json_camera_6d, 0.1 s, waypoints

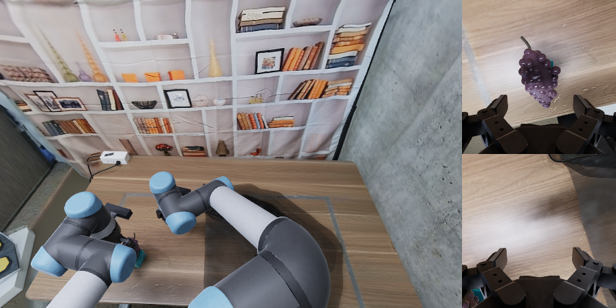R -213 285 891, 0 69 72, 97 18 -18, 85. L -393 333 789, 0 70 72, 96 21 -20, 85. Camera 966, 0 -69 -72
{"right": {"position": [-0.213, 0.285, 0.891], "rotation": [0.258, -0.699, 0.667, 0.966, 0.184, -0.182], "gripper": 0.085}, "left": {"position": [-0.393, 0.333, 0.789], "rotation": [0.284, -0.686, 0.670, 0.959, 0.206, -0.195], "gripper": 0.085}}

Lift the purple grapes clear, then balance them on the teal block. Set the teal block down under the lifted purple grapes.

{"right": {"position": [-0.213, 0.285, 0.891], "rotation": [0.261, -0.697, 0.667, 0.965, 0.184, -0.186], "gripper": 0.085}, "left": {"position": [-0.393, 0.329, 0.786], "rotation": [0.294, -0.691, 0.661, 0.956, 0.209, -0.207], "gripper": 0.085}}
